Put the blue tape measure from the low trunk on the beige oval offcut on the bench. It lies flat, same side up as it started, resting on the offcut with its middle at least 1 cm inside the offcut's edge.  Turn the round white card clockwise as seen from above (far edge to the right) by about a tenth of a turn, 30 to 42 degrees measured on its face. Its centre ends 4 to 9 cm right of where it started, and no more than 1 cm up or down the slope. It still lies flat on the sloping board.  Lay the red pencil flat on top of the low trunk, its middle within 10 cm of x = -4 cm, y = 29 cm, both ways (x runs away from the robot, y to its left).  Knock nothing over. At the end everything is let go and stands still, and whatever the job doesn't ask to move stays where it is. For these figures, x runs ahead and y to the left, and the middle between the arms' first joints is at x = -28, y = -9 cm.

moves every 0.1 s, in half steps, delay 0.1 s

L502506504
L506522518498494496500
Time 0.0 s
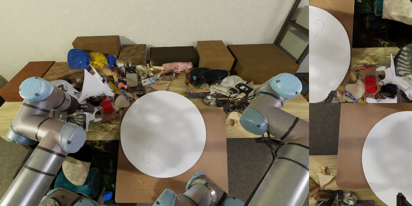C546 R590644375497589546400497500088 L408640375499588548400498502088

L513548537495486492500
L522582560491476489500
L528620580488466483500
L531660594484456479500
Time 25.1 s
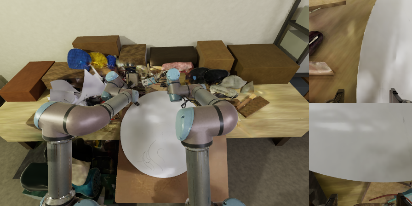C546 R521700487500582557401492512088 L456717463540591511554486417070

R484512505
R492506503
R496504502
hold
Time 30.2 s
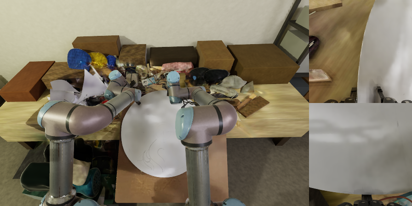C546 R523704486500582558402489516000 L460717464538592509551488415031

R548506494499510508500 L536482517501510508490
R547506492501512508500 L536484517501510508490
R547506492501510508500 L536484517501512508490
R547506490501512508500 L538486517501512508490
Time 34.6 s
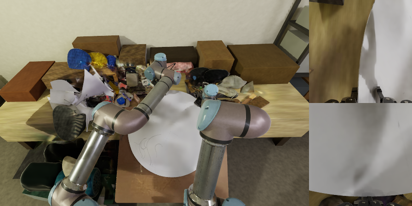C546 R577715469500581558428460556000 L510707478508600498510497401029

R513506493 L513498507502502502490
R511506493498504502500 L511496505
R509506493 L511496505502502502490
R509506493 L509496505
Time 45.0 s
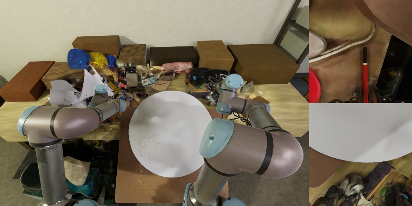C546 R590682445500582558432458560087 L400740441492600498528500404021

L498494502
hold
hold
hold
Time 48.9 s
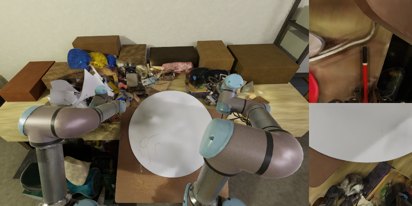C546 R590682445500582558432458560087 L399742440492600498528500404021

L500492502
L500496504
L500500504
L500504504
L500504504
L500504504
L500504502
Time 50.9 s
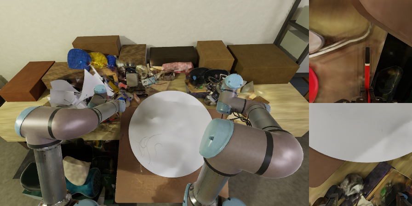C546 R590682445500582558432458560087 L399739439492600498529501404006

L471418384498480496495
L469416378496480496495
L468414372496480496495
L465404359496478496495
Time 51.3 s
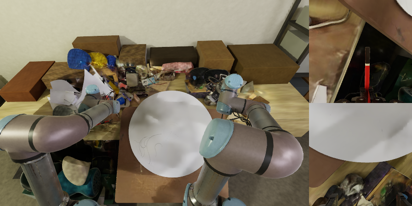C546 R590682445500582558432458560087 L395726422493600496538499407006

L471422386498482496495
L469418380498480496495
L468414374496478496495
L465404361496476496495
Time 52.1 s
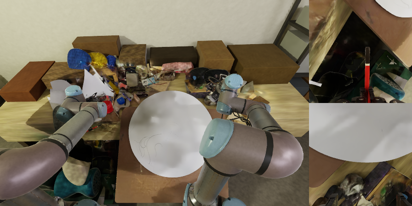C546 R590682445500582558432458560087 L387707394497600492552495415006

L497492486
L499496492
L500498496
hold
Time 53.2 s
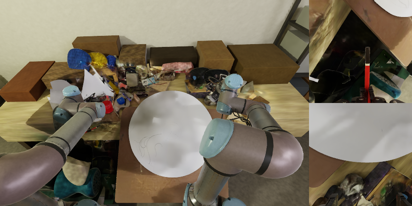C546 R590682445500582558432458560087 L387706392498600492554494416006

L519610530500490498495
L523644534500486496495
L527674534500484496495
L533700527500480496495
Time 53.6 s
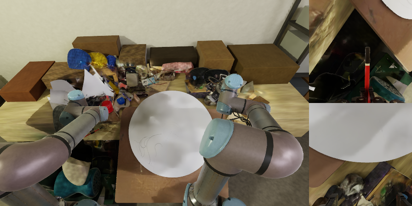C546 R590682445500582558432458560087 L389718396499600491557494418006

L538724515498478496495
L540740498498476496495
L542752478497474494495
L544758456495472494495
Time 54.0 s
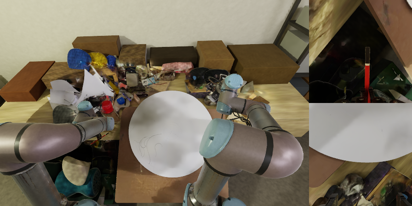C546 R590682445500582558432458560087 L393744398501600491564492424006

L534698459498478496495
L535696441496478496495
L533694421496476496495
L535702398495474494495
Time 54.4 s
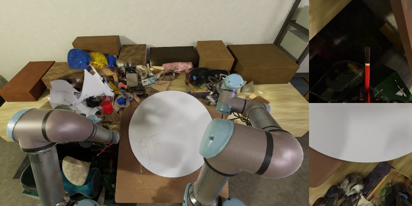C546 R590682445500582558432458560087 L397771393504599490572490431006

L536704374495472494495
L535696356493470495495
L533678340493470495495
L529656333493470495495
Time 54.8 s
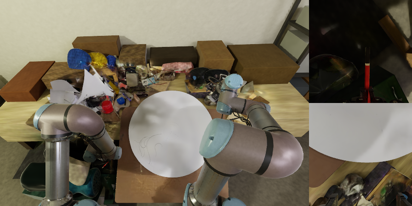C546 R590682445500582558432458560087 L401792382507599489578487439006

L526632329493470495495
L522608331494472497495
L519586338494474497495
L516566348494476497495
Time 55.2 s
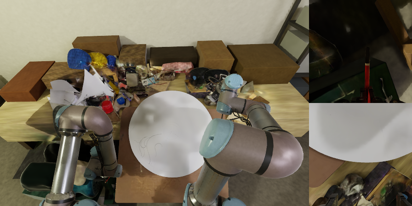C546 R590682445500582558432458560087 L405812359511599487585484451006

L513548362494480497495
L511534378494482499495
L508524397496484498495
L507516419496488498495
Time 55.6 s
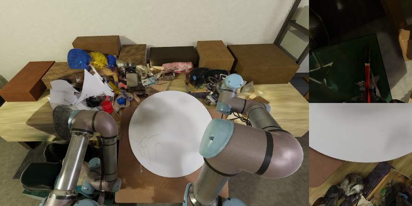C546 R590682445500582558432458560087 L407819343514598486589482459006

L503510442498490498495
L503504464
L500502478
L501502488
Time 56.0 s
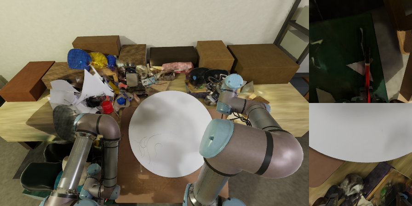C546 R590682445500582558432458560087 L407821335515598485591480463006

L499500494
hold
hold
hold
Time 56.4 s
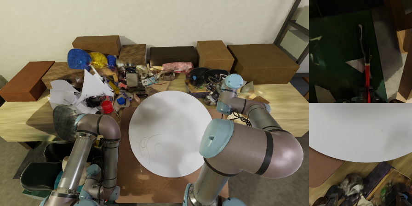C546 R590682445500582558432458560087 L407821334515598485591480464006

hold
L500504500
L500506500
L500506500
L500508502
L500508502
L500510504
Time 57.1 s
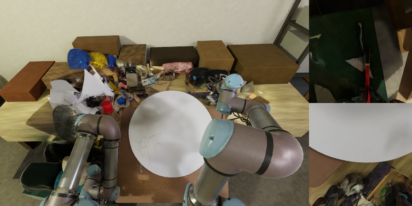C546 R590682445500582558432458560087 L407821333515598485591480464006

L500510504
L500500500
L500500500
hold
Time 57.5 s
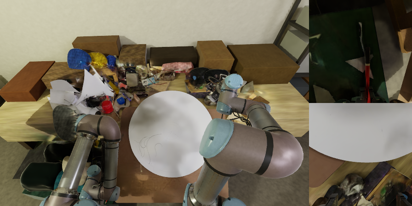C546 R590682445500582558432458560087 L407822333515598485591480464006

hold
hold
L500500500500500500514
L500500500500502500510
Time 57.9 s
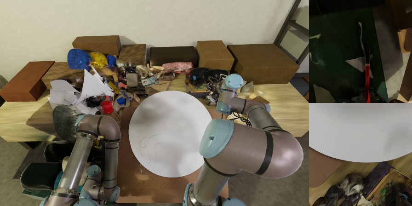C546 R590682445500582558432458560087 L407822333515598485591480464006

L500500500500502500510
L500500500500502500510
L500488500
L500476500
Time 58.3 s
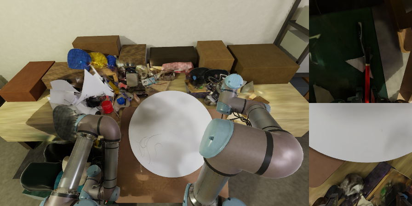C546 R590682445500582558432458560087 L407822333515598485591480464016

L501430508
L501386514
L500350518
L500326520
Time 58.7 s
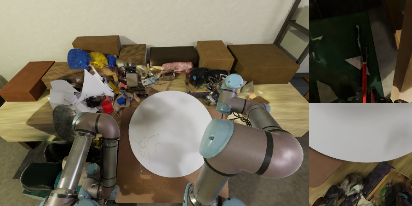C546 R590682445500582558432458560087 L407815334515598485591480463015

L500316520
L499356514
L499354514
L499350514
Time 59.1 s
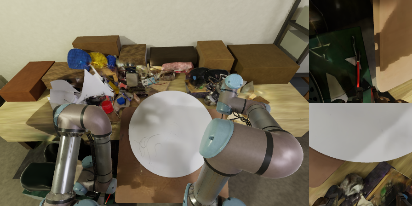C546 R590682445500582558432458560087 L407795336515598485591480463015

L497334516
L498320518500498500540
L499360512500498500540
L499356512500498500540
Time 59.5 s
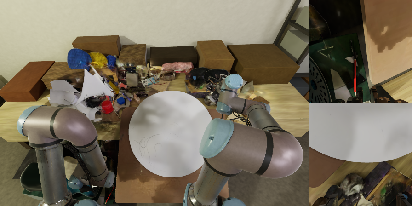C546 R590682445500582558432458560087 L407776339515598485591480463015

L499396508500500500540
L499428508500500500540
L499456506500500500540
L500478504500500500532
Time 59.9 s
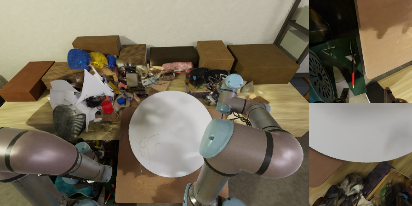C546 R590682445500582558432458560087 L407762339515598484591480464056

L500488504502500500532
L500494504502500500519
L500496504502500502505
hold
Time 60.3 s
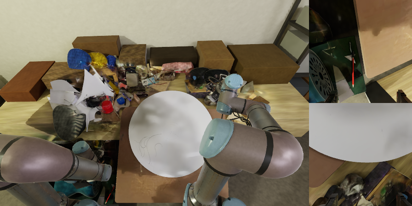C546 R590682445500582558432458560087 L407760340515598485591480463087

hold
hold
hold
hold
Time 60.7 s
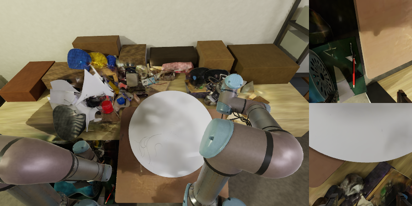C546 R590682445500582558432458560087 L407760340515598485591481463088

hold
hold
hold
hold
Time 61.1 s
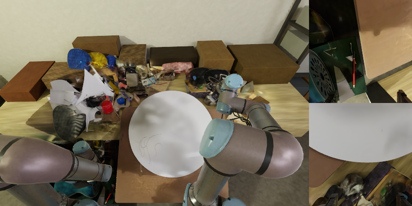C546 R590682445500582558432458560087 L407760340514598485591481463088

hold
hold
hold
hold
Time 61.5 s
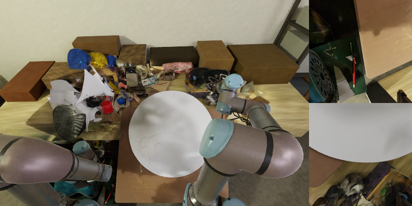C546 R590682445500582558432458560087 L407760340514598485591481463088

hold
hold
hold
hold
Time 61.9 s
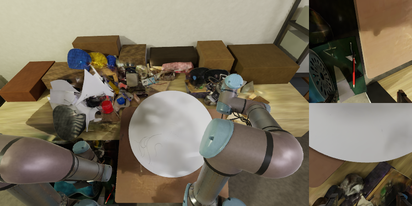C546 R590682445500582558432458560087 L407760340514598485591481463088

done
